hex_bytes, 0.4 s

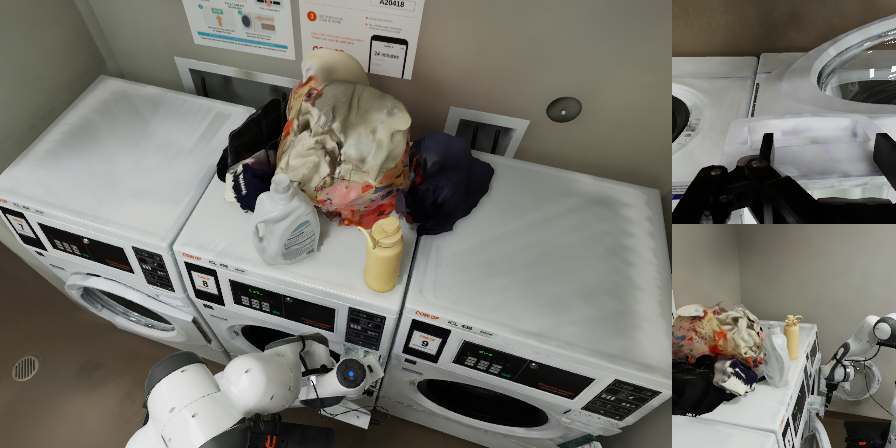R 39 1349 332, 2 99 15, -95 -3 30, 72. Camera 1077, 0 82 57, 100 0 0

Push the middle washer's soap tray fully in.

5E17FD87B8036768142EC
